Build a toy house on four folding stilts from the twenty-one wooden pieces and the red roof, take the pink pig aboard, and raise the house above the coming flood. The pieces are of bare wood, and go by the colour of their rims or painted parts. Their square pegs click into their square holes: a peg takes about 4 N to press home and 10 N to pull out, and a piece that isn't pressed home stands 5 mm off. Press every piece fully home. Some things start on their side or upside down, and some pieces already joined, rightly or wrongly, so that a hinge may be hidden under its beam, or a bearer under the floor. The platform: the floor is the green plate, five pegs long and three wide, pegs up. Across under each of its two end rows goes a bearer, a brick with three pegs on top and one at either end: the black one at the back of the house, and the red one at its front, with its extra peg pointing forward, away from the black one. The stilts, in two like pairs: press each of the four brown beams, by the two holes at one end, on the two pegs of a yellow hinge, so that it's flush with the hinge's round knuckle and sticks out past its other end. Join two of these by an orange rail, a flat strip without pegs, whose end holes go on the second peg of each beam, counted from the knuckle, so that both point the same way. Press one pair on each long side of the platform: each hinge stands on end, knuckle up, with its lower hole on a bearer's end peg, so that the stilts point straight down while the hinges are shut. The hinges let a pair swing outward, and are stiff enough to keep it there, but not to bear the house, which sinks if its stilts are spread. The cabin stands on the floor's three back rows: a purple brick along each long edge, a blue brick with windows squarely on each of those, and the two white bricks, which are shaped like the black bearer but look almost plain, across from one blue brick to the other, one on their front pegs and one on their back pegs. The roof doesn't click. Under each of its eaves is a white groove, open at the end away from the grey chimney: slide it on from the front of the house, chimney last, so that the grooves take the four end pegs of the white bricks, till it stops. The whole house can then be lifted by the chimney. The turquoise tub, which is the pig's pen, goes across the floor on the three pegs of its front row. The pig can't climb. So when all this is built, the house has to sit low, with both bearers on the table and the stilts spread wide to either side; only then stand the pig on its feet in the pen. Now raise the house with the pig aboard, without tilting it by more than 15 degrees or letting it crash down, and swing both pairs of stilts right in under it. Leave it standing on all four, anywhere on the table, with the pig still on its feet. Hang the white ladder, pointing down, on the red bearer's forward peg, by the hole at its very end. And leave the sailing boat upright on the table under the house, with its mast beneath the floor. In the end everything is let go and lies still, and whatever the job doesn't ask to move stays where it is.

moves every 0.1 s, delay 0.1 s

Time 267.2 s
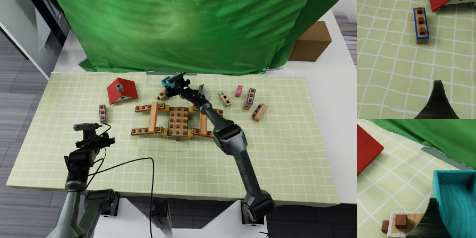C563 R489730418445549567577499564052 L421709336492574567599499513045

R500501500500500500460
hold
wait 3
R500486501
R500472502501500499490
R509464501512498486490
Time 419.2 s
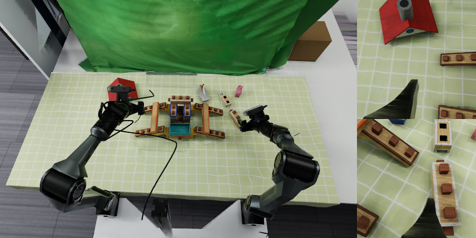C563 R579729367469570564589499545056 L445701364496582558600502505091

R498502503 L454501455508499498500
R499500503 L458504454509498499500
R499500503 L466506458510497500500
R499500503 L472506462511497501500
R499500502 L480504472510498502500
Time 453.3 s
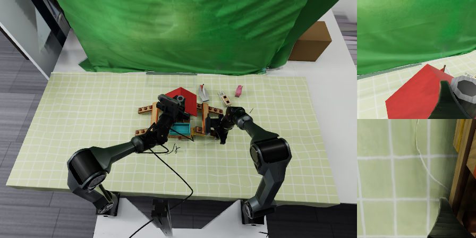C563 R547743350484599501502500600031 L504692372539526588592500460032

L500497503
L500497503
L500497502
L500497502
L500497502
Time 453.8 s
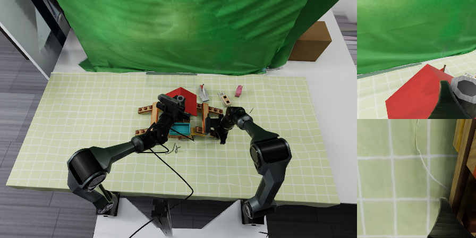C563 R547743350484599501502500600031 L504692372538527588592500460032

L500497502
L500498502
L500498502
R500500500500500500515 L499498502501500500514
R500500500500500500515 L499498501501500500513
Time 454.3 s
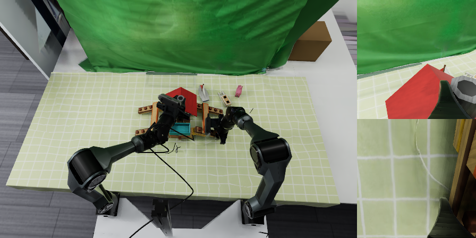C563 R547743351484599501502500600031 L504692372538527588592500460033

R500500500500500500512 L499498501500500500511
L500504498
R502483499 L497498484497502501500
R504467499 L493490470497502500500
R507450486506504503500 L480470475499503495500
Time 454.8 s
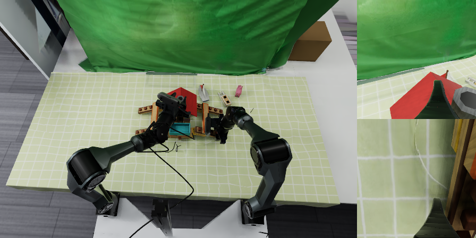C563 R547741351483599501502499600044 L503689372537524590592502461044

R511442471510507505500 L470455486501504490500
R505457492515521511500 L454458494500504490500
R496475520518534518500 L443468495498504492500
R495487549519544522500 L440496489493502497500
R499489563520548524500 L442519484488501501500
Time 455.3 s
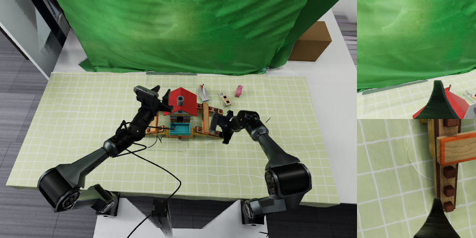C563 R548723350474593525526482595044 L485671369541518590591493460044

R511487566520549524505 L437542476481497505500
R521488564519550524505 L431554469476494506500
R541488560519555526500 L438554466477492506500
R555487558521559527500 L447549466478491505500
R561489545519554523500 L449547464479488504500
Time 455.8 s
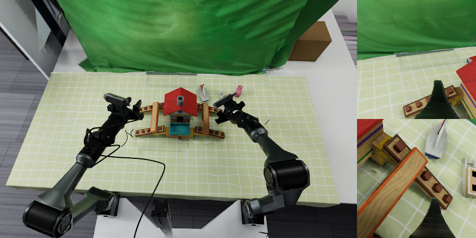C563 R555716376481570569586479546048 L457685362531540586595492469044

R560491533517547519500 L447547460478486504500
R556503534515540515505 L446546456478483504500
R553513542514538512505 L446544453479481504500
R534523548509525507500 L451538455481481503500
R516528549504514503500 L456533457483482503500
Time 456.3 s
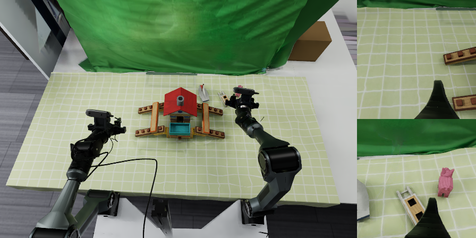C563 R576716392516551585598498483053 L433700348508563577600496493044

R506527540501505501500 L467526463487485502500
R504524531 L475522468489487501500
R505515518 L486515478493492500500
R505506510 L494511486495496499500
R503501505 L499508492497498498500
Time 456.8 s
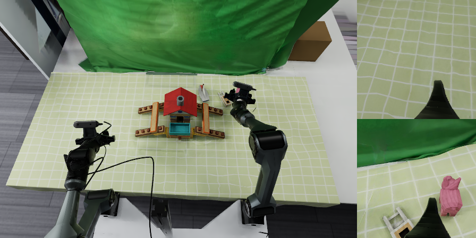C563 R579727405521551583597501475053 L421706338492572569599501511044

R503499504 L501508493497499498500
R503499503 L502508494497499498500
R503500503 L503508494497500498500
R503500503 L503506495
R502500502 L502504497
